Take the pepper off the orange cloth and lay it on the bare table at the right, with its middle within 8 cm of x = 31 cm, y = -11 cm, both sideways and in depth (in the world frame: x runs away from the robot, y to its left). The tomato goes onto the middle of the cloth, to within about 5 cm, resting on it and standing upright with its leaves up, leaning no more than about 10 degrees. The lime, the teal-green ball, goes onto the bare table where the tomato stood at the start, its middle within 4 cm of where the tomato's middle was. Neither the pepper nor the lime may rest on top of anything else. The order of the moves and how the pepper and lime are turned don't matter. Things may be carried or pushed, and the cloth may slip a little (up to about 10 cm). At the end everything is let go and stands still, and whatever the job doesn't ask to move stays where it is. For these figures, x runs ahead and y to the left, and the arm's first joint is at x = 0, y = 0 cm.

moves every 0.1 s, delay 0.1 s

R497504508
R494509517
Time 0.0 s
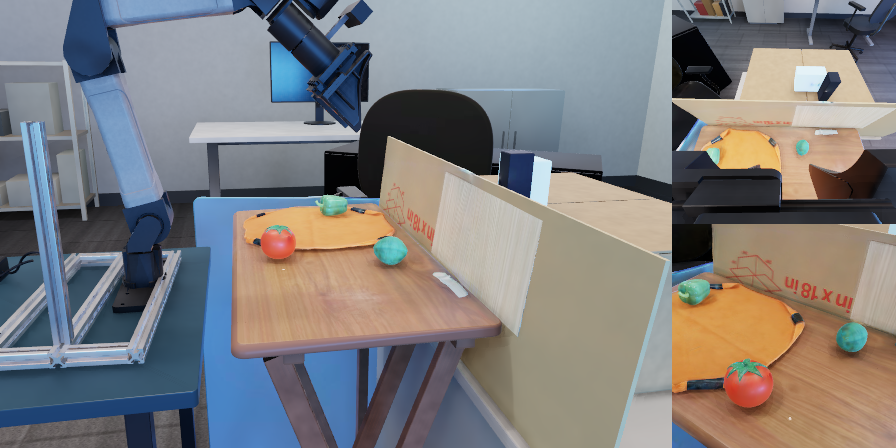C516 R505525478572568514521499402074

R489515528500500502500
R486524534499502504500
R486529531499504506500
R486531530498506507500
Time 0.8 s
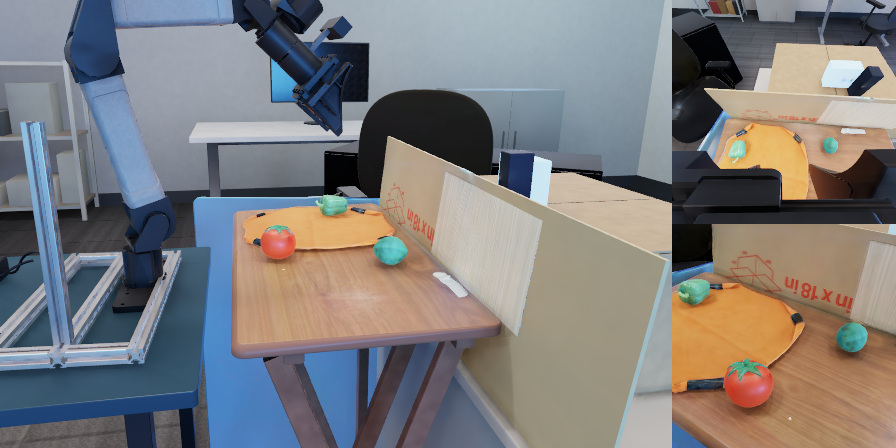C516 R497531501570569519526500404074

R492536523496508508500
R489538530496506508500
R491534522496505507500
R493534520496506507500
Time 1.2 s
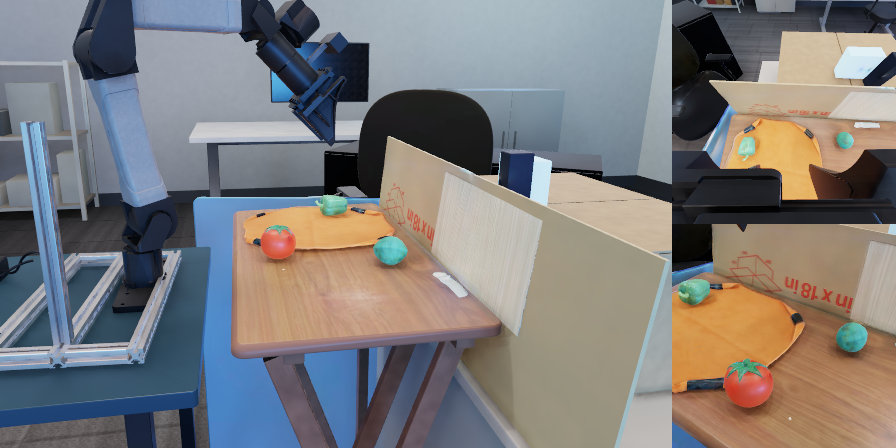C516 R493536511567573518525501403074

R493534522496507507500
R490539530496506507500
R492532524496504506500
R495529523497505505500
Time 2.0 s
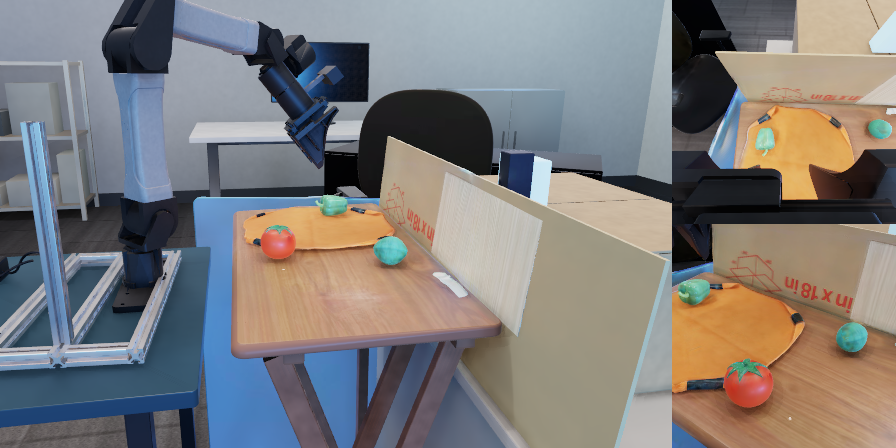C516 R488551528560579513523499403074

R503521518499505501500
R504521519499504500500
R502522518498503500500
R500521515498503501500
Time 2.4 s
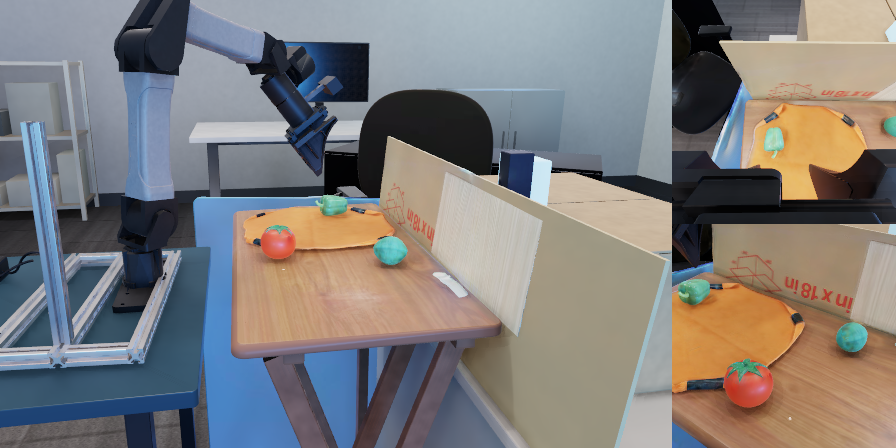C516 R488555533560579513521500402074

R502517511498503501500
R503515509498503500500
R503516508498502500500
R501517508497502500500
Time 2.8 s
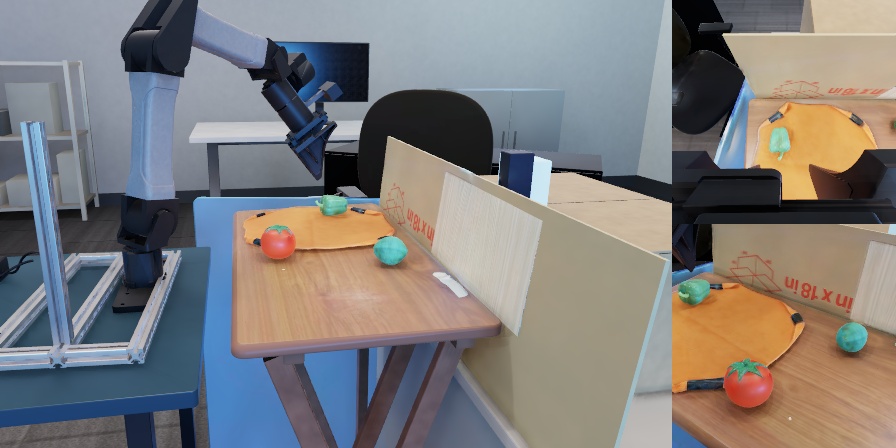C516 R488556535560579513520501402074

R501518509497502501500
R501519508497502501500
R501517506497502500500
R501514504497502500500
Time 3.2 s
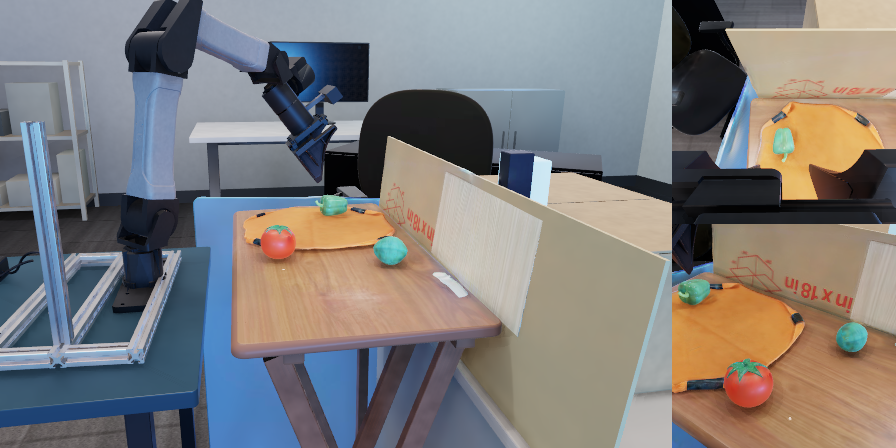C516 R488558537560579513520500402074

R501513502497502500500
R501513501497502501500
R501514501497502501500
R501514500497502501500
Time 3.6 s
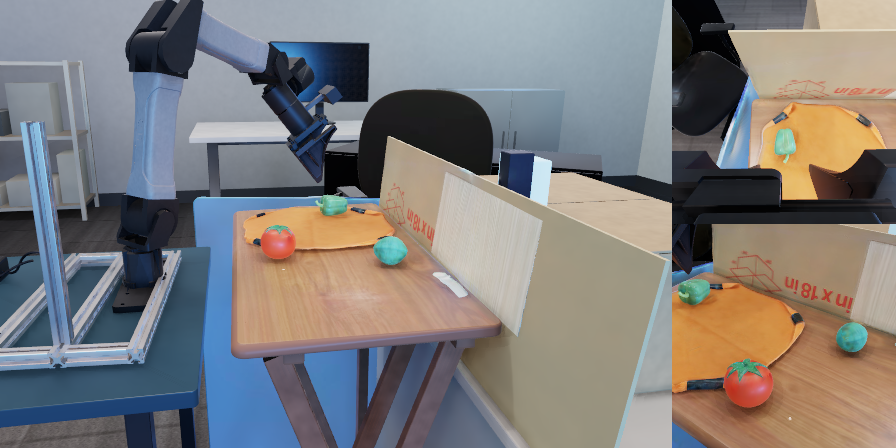C516 R488559538560579512519501402074

R500512500497501501500
R499507500
R499502500
hold
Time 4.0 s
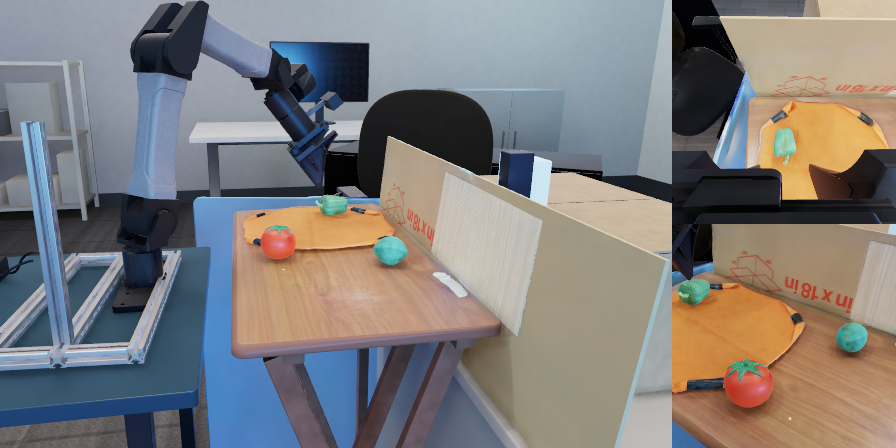C516 R488561538560579510519498402074

hold
hold
R506508500500499500500
R511516501500497500500
R518526502499496501500
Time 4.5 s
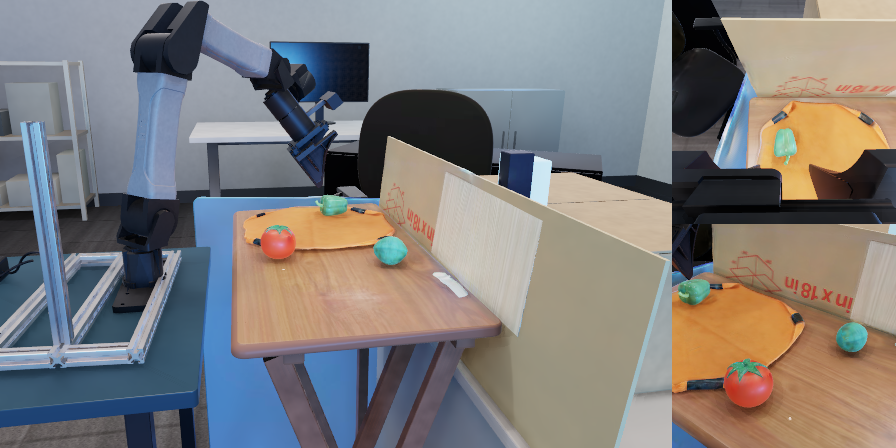C516 R489562540561579511519500402074

R521535501498495502500
R520536500498495502500
R515532501499495503500
R509523503500495502500
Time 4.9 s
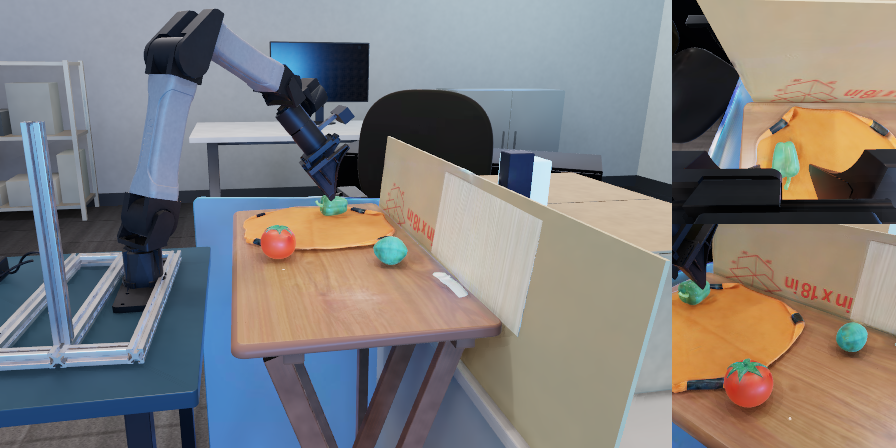C516 R496571540561579509519497402074

R507517504501495502500
R503512501501496502500
R500510499500496503500
R497510497499497504500
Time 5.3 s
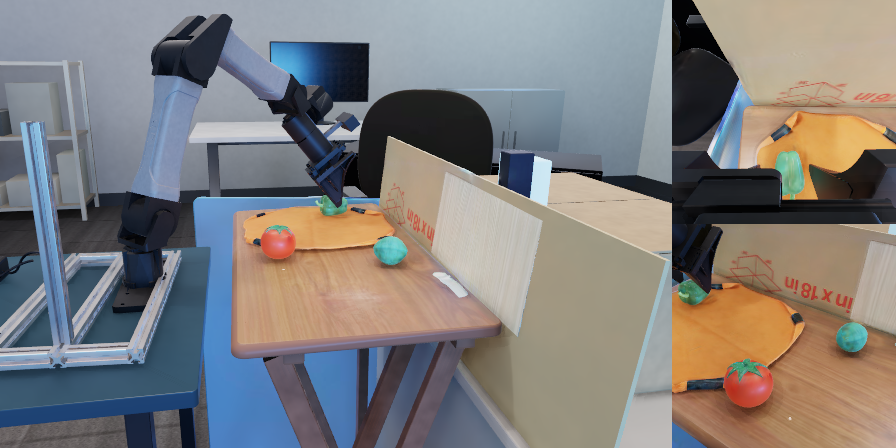C516 R499572542562577512520499402074

R496510496498497504500
R496510496498497504500
R496509496498497504500
R496508496499497504460
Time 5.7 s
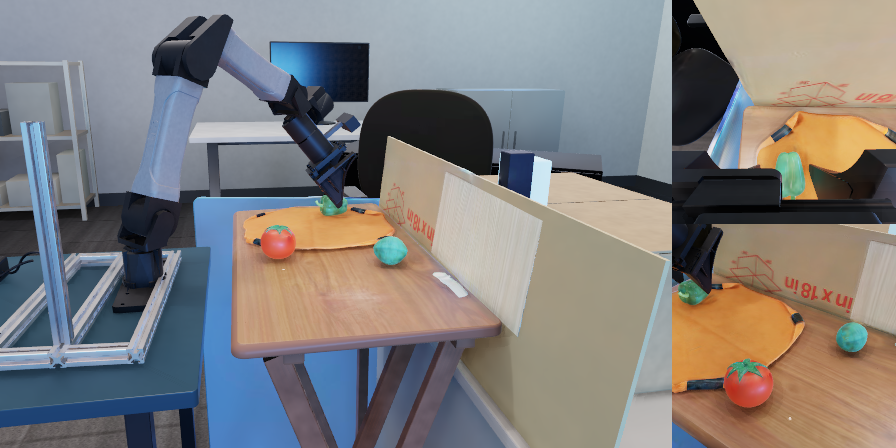C516 R499573542562578512521499402074

R497507496499498503460
R497505497499499502463
R498502499499499501484
R499502499499499501487
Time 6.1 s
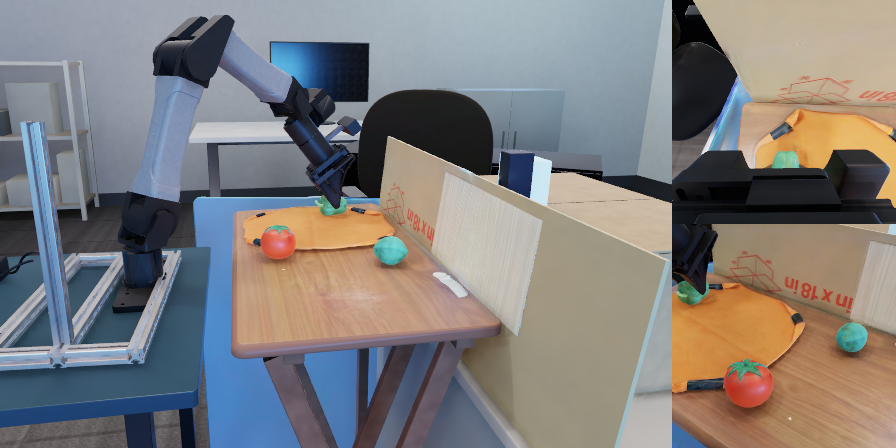C516 R498575541560579513523499403037

R499502499499500500487
R499502499499500500487
R499495499
R499488499
R499475497
R499462496
